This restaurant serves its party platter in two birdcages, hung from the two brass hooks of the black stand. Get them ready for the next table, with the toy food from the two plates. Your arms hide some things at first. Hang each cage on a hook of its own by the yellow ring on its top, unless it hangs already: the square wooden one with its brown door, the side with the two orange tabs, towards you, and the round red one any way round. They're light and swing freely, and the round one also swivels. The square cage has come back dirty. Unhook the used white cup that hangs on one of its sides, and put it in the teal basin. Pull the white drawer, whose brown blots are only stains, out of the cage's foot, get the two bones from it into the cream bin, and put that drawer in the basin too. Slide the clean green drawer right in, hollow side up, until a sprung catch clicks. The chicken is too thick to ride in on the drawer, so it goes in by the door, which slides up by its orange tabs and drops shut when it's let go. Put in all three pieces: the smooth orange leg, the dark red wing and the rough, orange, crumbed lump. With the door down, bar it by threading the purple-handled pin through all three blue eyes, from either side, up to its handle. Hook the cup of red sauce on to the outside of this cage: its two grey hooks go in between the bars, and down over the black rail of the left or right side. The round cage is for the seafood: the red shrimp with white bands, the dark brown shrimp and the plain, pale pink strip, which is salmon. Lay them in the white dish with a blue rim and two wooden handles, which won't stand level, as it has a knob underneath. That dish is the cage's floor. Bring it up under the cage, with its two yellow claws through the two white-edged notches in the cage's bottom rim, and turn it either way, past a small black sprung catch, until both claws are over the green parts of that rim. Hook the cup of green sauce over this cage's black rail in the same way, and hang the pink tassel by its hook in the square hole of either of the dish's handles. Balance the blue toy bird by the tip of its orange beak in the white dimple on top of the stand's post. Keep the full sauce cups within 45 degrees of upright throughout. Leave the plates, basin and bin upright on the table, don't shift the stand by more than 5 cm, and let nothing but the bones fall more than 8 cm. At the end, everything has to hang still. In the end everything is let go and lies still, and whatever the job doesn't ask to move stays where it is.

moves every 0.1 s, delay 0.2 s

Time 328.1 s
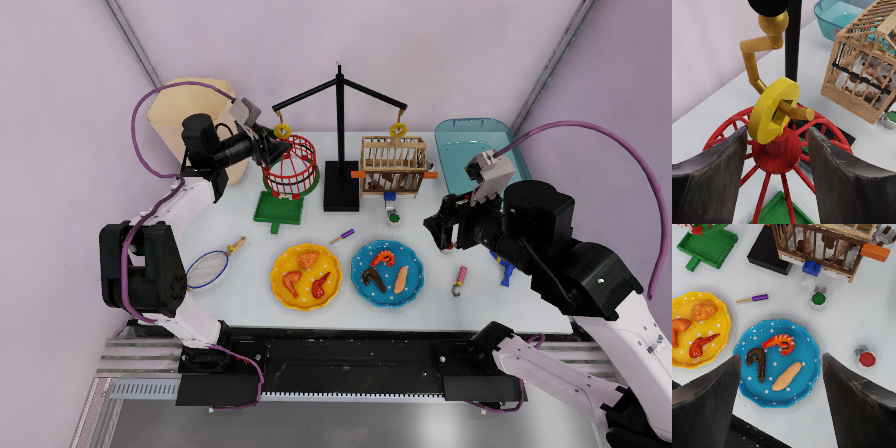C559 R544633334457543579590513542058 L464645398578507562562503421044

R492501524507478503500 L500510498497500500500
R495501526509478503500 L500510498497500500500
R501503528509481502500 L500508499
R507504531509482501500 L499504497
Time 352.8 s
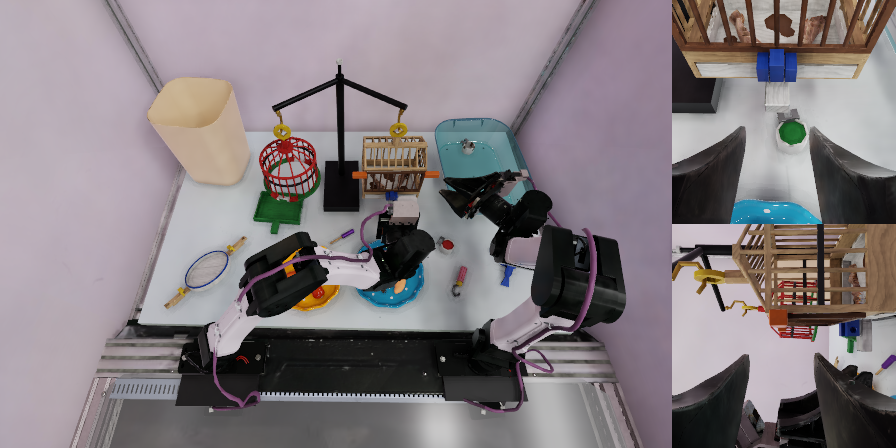C559 R561662374437498578500600502046 L531685368503514599600500497045

hold
hold
hold
hold
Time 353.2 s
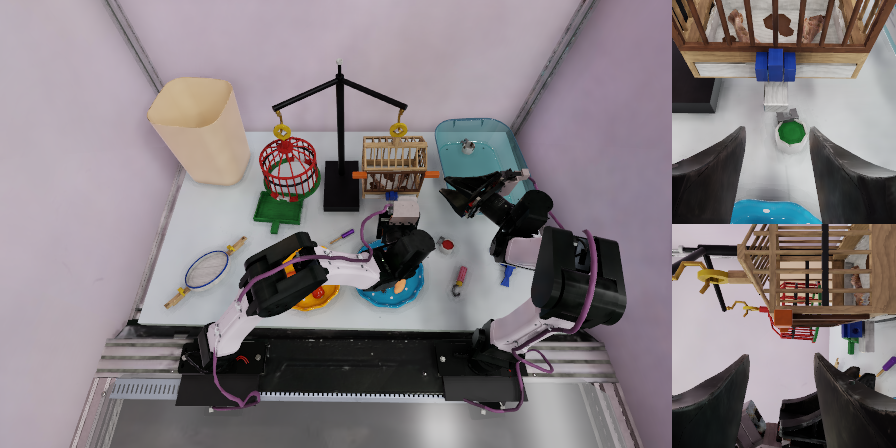C559 R561661374438497578500600503046 L532685368503514599600500497045

hold
R498501503 L499500504
R496501505 L497501509500499500500
R492501511 L497502516
R491501516499499500500 L498502519500498501500
R492501519 L497502522
R495501521 L498500520
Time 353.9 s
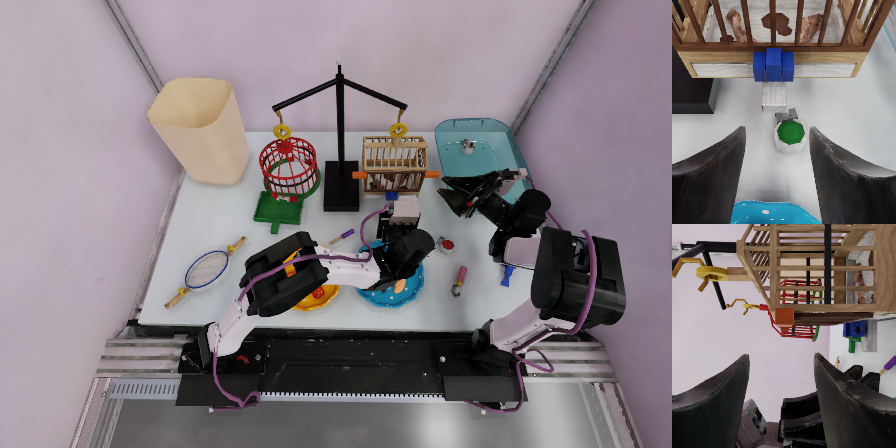C559 R559661374437497577500600503046 L532686369503515599600500497045

R497502519 L498500515
R497502517 L499499513
R497502517 L499499513
R498502516 L499499512
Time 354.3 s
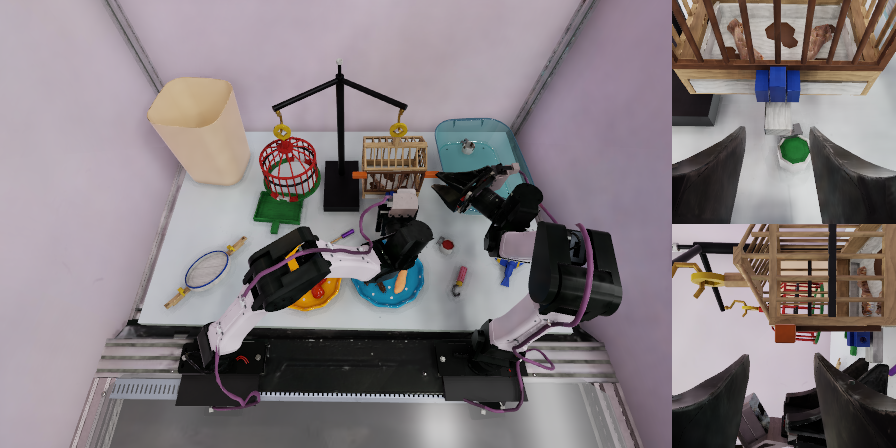C559 R556661378436497577500600503046 L531686374502515599600501498045

R498502515 L499499512
R499502514 L499499511
R500502512 L500499509
R501501511 L499498507
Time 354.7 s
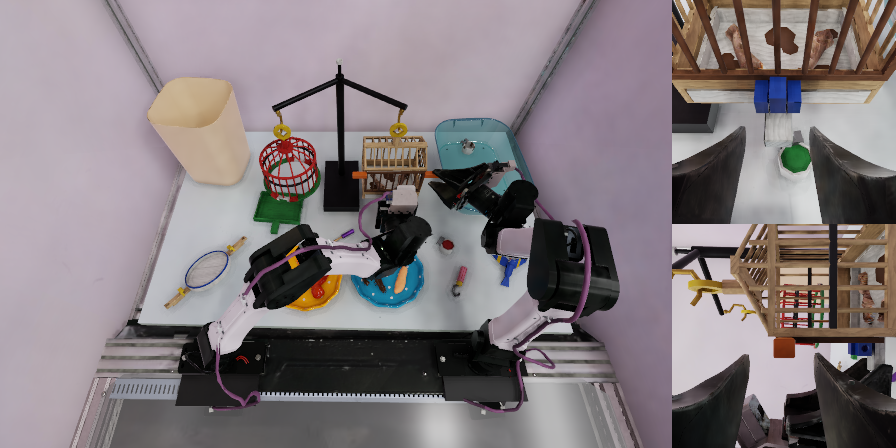C559 R555661380436497577500600503046 L531687376502515599600501498045

R502502509 L499499505
R502502509 L499498504
R501502508 L499498504
R501502508 L499498504
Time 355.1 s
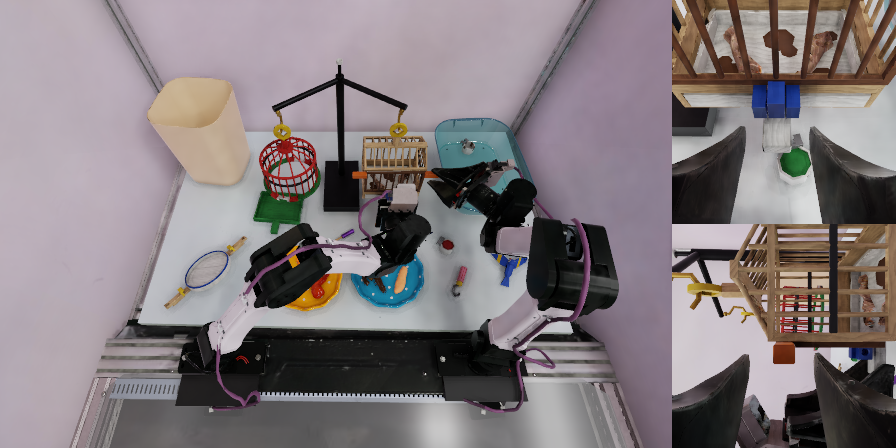C559 R555661381436498577500600503046 L531687377502515599600501498045

R501502507 L499498504
R501501504 L499499503
R500500502 L499499502
hold
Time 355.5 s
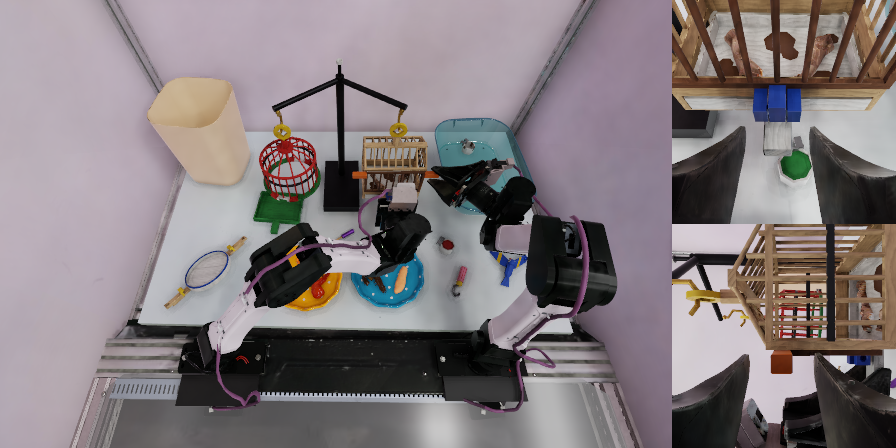C559 R555661382437498577500600503046 L531686378502515599600501498045

hold
hold
R500499500501500500460 L501499500500500499460
R500499500501500500460 L500500500500500500460
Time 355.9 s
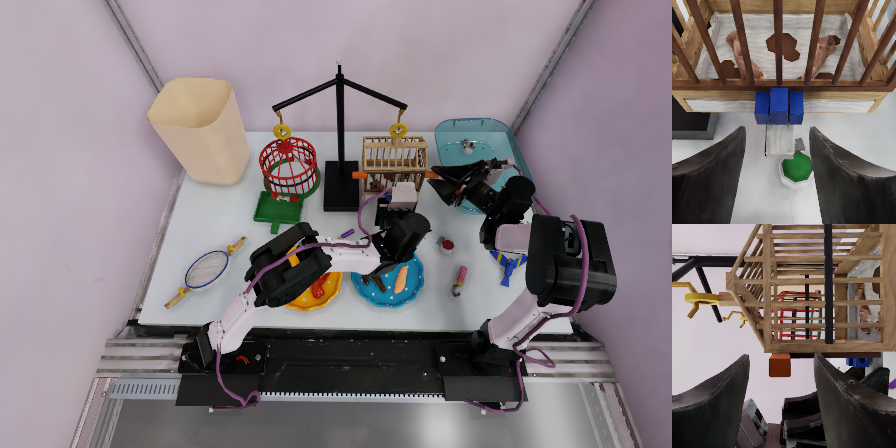C559 R555661383437498577500600502046 L531686378501515599600501498045

R500499500501500500467 L500500500500500500467
R500499500500500500487 L500500500500499500481
R500499500501500500487 L500500500500499500481
R500499500501500500487 L500500500500499500481
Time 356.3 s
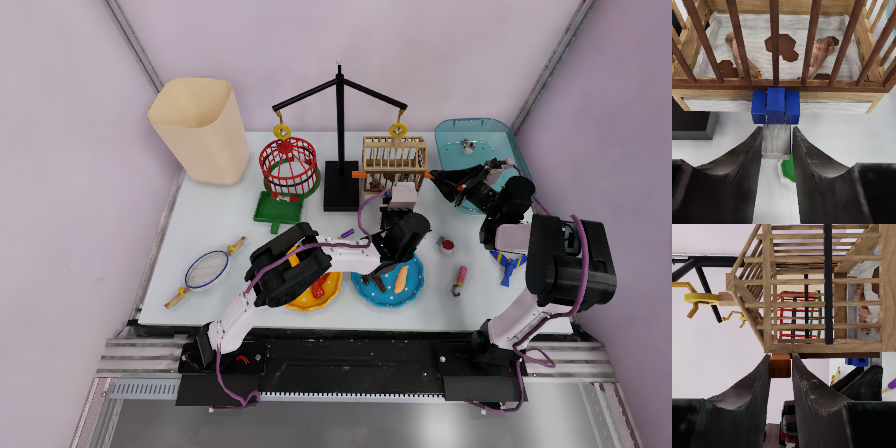C559 R555661383437498578500600502014 L531686378501515599600501498020

hold
hold
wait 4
L501500497
L502500494500501500490
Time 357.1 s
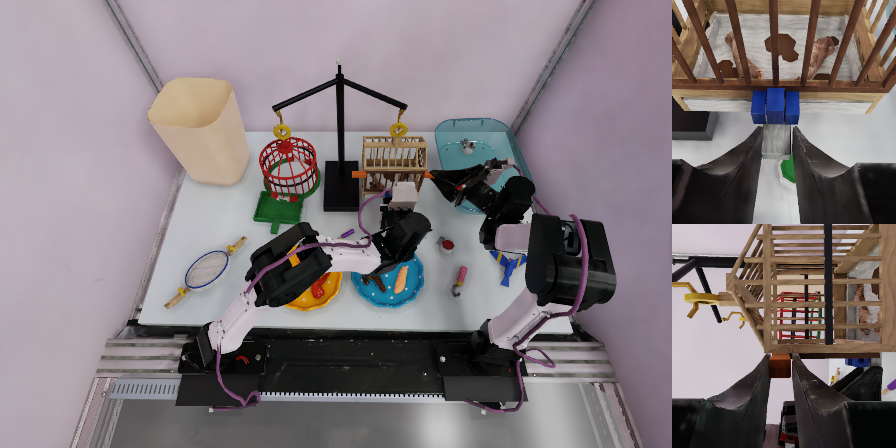C559 R555661383437498578500600503014 L531686378501515599600501499020

L502500492
L500501490
L499501486
L499501481
L499502474
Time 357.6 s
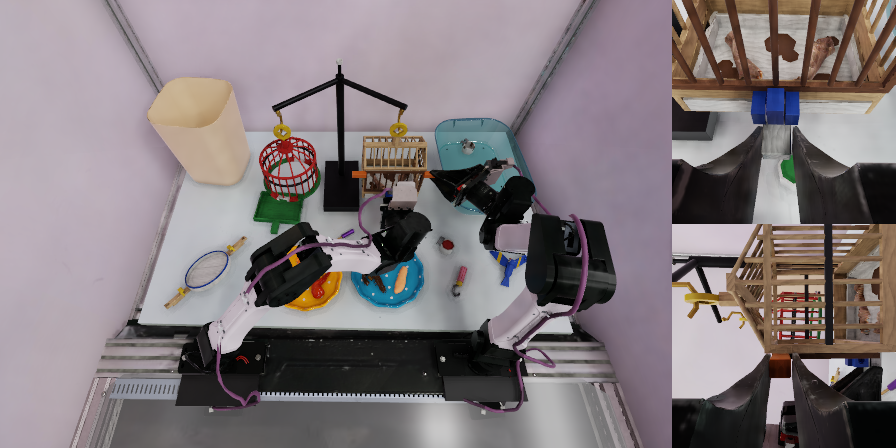C559 R555661383437498578500600503014 L531686378501515599600501499020

L499501468
L500502459
L500503453498502501490
R502501502 L501504448498503500490
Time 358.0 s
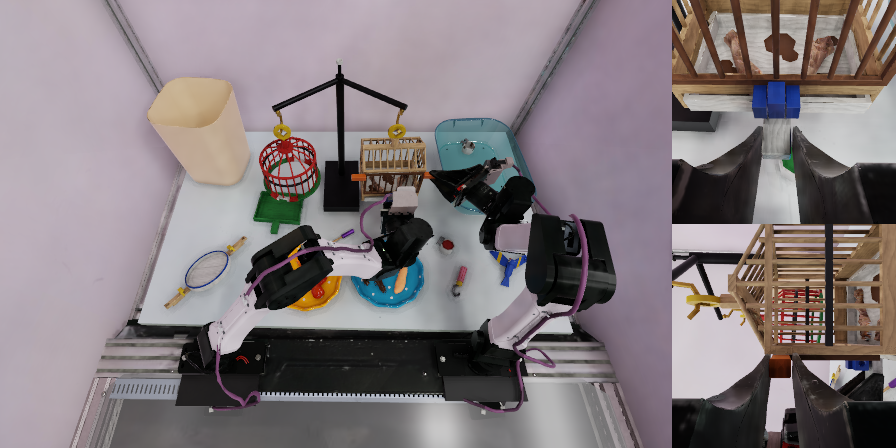C559 R554661382436498576500600503014 L531686375499513599600501501020

R503501502 L502504445497503500490
R502501502 L499502459498503501490
L496498468
R500501498 L494495473
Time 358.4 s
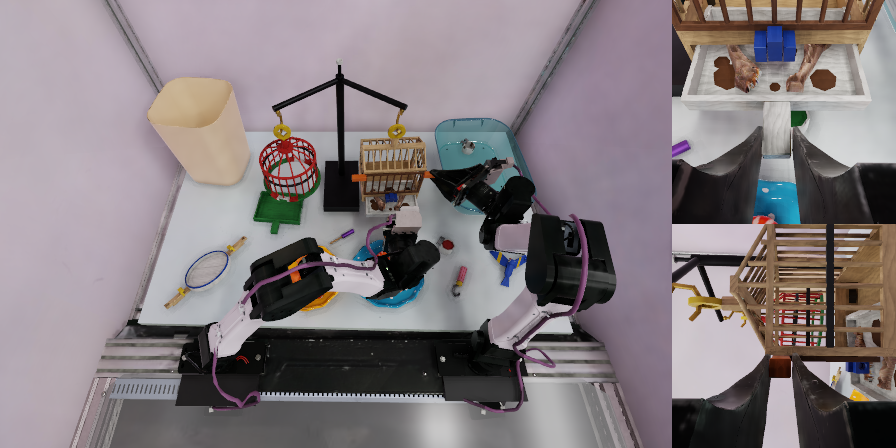C559 R555661383437497578500600503014 L532688362499514599600501500020

R499501498 L494494473
R499501498 L494493476
R499501498 L494492479
R499501498 L494492482
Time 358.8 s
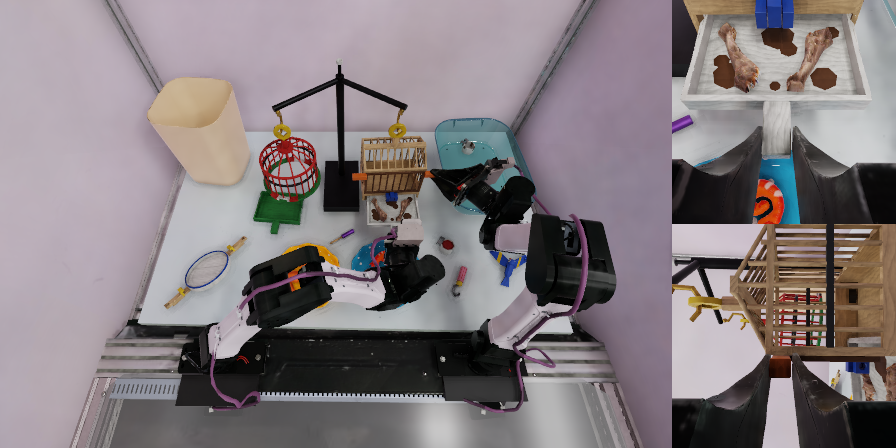C559 R555661383438497578500600504014 L532689355500514599600501500020

R499501498 L494491482
R499501498 L493491483
L492490485
L491488486
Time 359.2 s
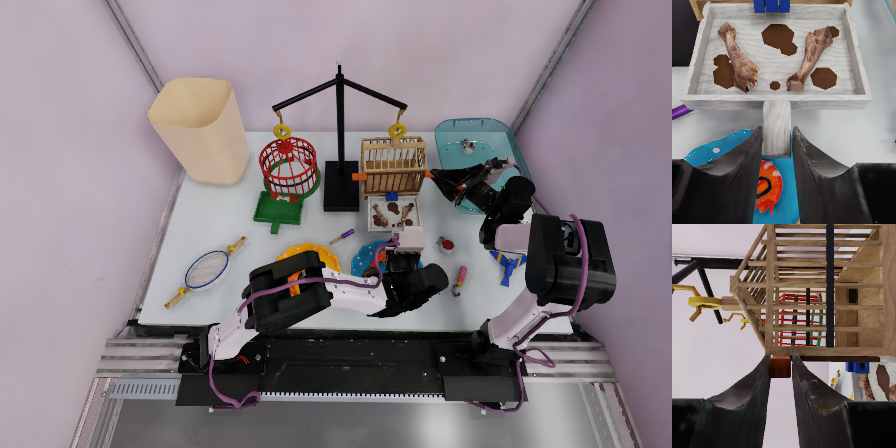C559 R555661383438497578500600504014 L533690351501515599600502499020

L491485488
L491484490501499497490
L492483492501498497490
L491483495501498497490
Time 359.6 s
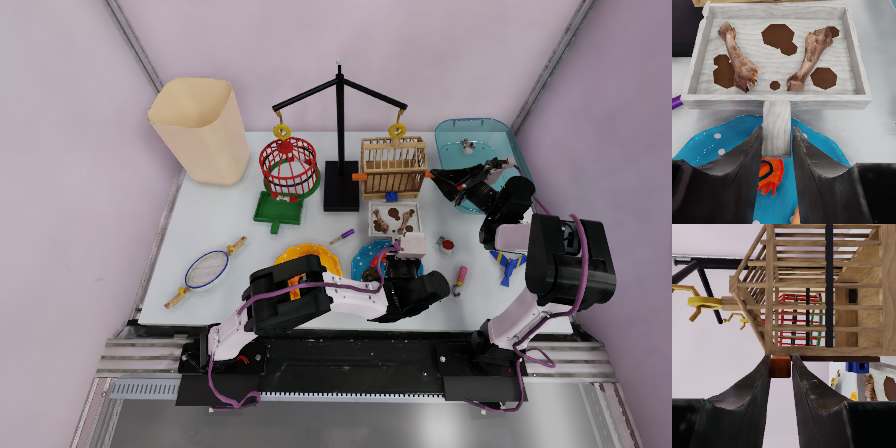C559 R555661383438497578500600503014 L533692348502517599600504497020

L491483496501498498490
L493482496502498497490
L494481497502499497490
L495482497502499497490
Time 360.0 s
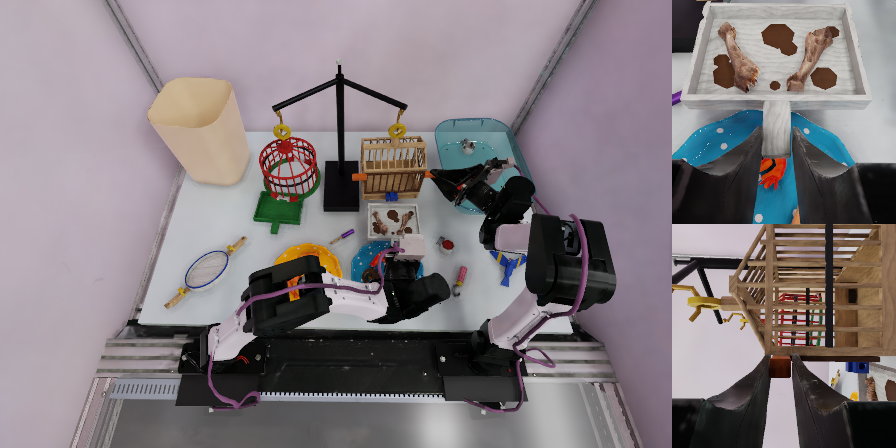C559 R555661383438498578500600503014 L532692347502517598600504498020

L496488498
L497496499
L498501500
L498501500
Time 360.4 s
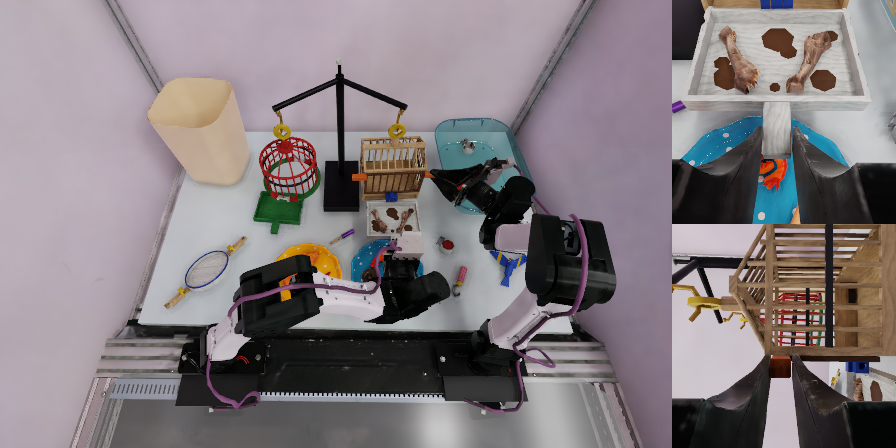C559 R555661383437498578500600503014 L531687346502516599600501498020

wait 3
L498496500
L497491500500500499490
L491487499
L487483497500501499490
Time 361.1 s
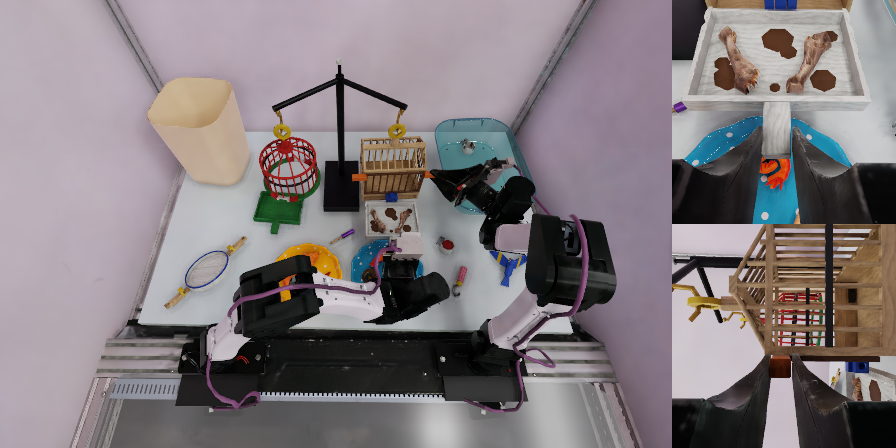C559 R555661383437498578500600503014 L530687346501516599600501499020

L478478497
L473475498500501500490
L467470497500502501490
L464468494499503503490
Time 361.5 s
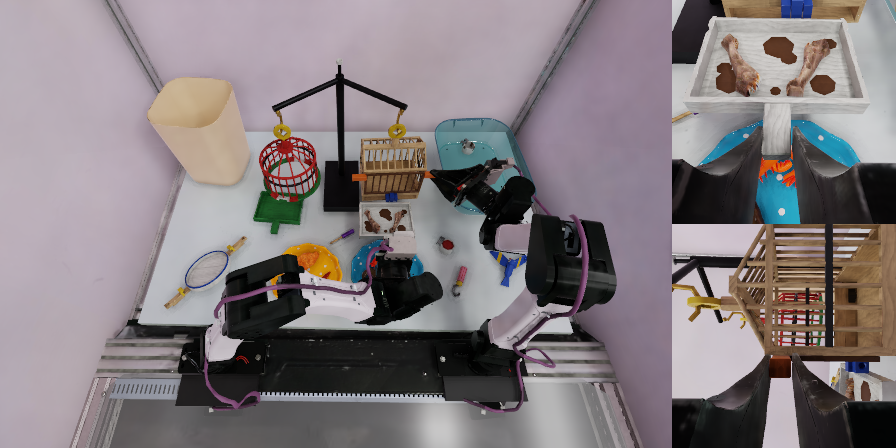C559 R555661383437498578500600503014 L525683345502516599600501498020

L458467492498504504490
L455465492498504505490
L451466491497505507490
L451468491496505508490
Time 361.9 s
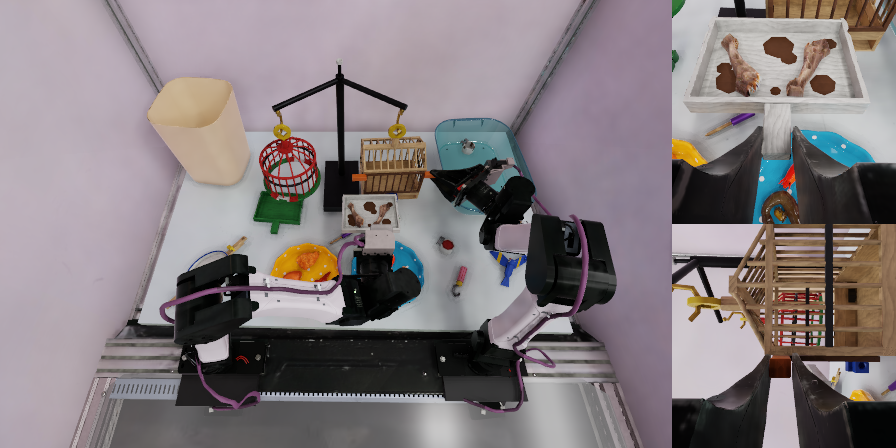C559 R555661383437498578500600503014 L513670342503514599600498498020

L451470492496505509490
L451472493495506511490
L451474494495506512490
L453475496494506512490
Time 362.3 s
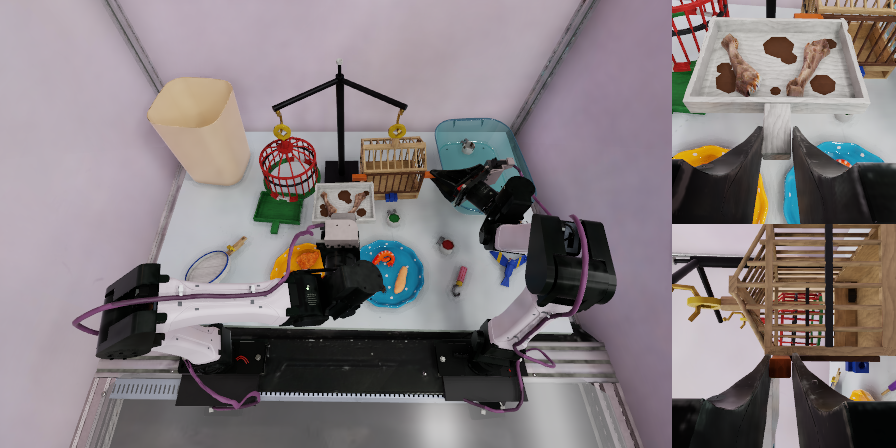C559 R555661383437498578500600503014 L496653339504513599600495496020

L455475499494506512490
L458474502494506512490
L461470507494506510490
L464466512494506508490
